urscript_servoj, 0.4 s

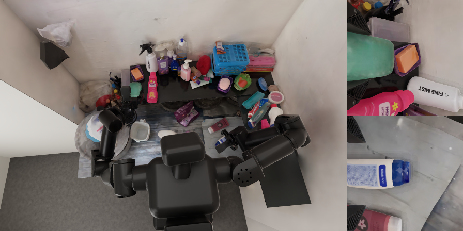R joints -117 -67 179 -136 6 43 17, 223 -357 67, 18 -5 -98, 88 46 14, 99. L joints -14 33 1 -128 77 68 49, 532 237 316, 81 -6 -58, -7 -100 0, 78. Camera -34 20 1391, 34 -1 -94, -8 -100 -2
servoj([-2.0412, -1.1710, 3.1179, -2.3765, 0.1084, 0.7428, 0.3043]) # right
rq_move(11) # right
servoj([-0.2432, 0.5794, 0.0092, -2.2349, 1.3444, 1.1939, 0.8542]) # left
rq_move(63) # left

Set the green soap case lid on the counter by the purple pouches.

rq_move(12) # right
servoj([-0.2434, 0.5819, 0.0107, -2.2341, 1.3480, 1.1946, 0.8527]) # left
rq_move(164) # left
